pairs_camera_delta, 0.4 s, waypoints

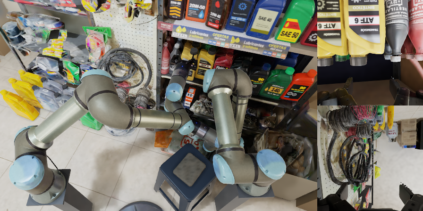R 78 46 1226, -84 -48 26, -54 65 -53, 87. L 154 -277 1168, 27 -73 62, -96 -25 12, 66. Camera 1635, 0 -59 -81

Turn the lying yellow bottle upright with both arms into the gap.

R: position x=-1 y=+0 z=+0 rotation rx=+0.1 ry=-0.1 rz=+0.0 grip=+1 | L: position x=-10 y=+6 z=-9 rotation rx=+0.1 ry=-0.3 rz=-0.7 grip=+1
